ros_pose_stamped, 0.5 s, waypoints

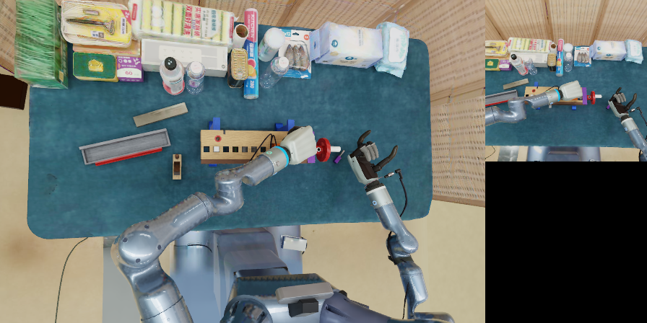R 446 -346 174, 75 -62 21, 57 46 -68, 86, tips -24 78 136, -35 147 142, -40 78 98, -55 78 85, -68 79 71. L 421 -57 157, 1 -7 -100, 29 -95 7, 0, tips -9 101 103, 11 107 141, 17 79 86, 33 80 75, 51 81 71. Camera 352 246 948, 4 -20 -98, -1 -98 20
right_pose: {position: {x: 0.4460, y: -0.3464, z: 0.1739}, orientation: {x: -0.026, y: 0.627, z: -0.521, w: 0.579}}
right_gripper: {position: 0.0857}
right_thumb: {thumb_x: -0.0244, thumb_y: 0.0778, thumb_z: 0.1357}
right_index: {index_x: -0.0353, index_y: 0.1470, index_z: 0.1420}
right_middle: {middle_x: -0.0397, middle_y: 0.0783, middle_z: 0.0985}
right_ring: {ring_x: -0.0545, ring_y: 0.0776, ring_z: 0.0846}
right_little: {little_x: -0.0683, little_y: 0.0792, little_z: 0.0708}
left_pose: {position: {x: 0.4205, y: -0.0570, z: 0.1567}, orientation: {x: 0.988, y: 0.149, z: 0.000, w: 0.037}}
left_gripper: {position: 0.0000}
left_thumb: {thumb_x: -0.0086, thumb_y: 0.1013, thumb_z: 0.1035}
left_index: {index_x: 0.0110, index_y: 0.1067, index_z: 0.1411}
left_middle: {middle_x: 0.0167, middle_y: 0.0793, middle_z: 0.0864}
left_ring: {ring_x: 0.0328, ring_y: 0.0802, ring_z: 0.0752}
left_little: {little_x: 0.0512, little_y: 0.0807, little_z: 0.0705}

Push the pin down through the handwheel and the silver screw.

right_pose: {position: {x: 0.4293, y: -0.3413, z: 0.1515}, orientation: {x: 0.097, y: 0.749, z: -0.413, w: 0.509}}
right_gripper: {position: 0.0915}
right_thumb: {thumb_x: -0.0243, thumb_y: 0.0783, thumb_z: 0.1354}
right_index: {index_x: -0.0353, index_y: 0.1464, index_z: 0.1421}
left_pose: {position: {x: 0.4195, y: -0.0538, z: 0.1517}, orientation: {x: 0.988, y: 0.153, z: -0.003, w: 0.029}}
left_thumb: {thumb_x: -0.0084, thumb_y: 0.1012, thumb_z: 0.1043}
left_index: {index_x: 0.0109, index_y: 0.1058, index_z: 0.1406}
left_little: {little_x: 0.0512, little_y: 0.0807, little_z: 0.0704}
